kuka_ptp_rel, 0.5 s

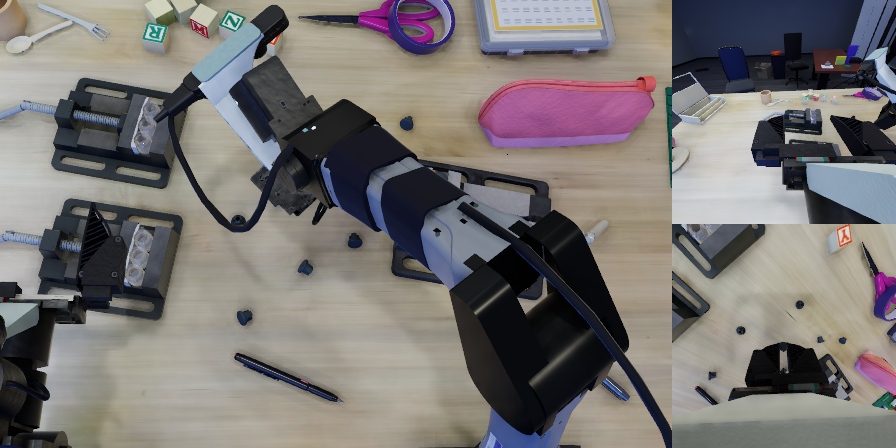R joints 36 109 78 -41 8 -9, 356 -14 59, 33 6 -94, 66 -72 19, 15. L joints 0 0 1 -3 0 2, 261 244 182, 100 -1 -5, -1 -100 -5, 97. Camera 8 -2 859, 33 -7 -94, -1 -100 7

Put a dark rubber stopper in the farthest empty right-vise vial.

R: PTP_REL {A1 0.64, A2 -14.90, A3 -18.87, A4 14.68, A5 9.70, A6 10.83}
R: GRIP(10.4)
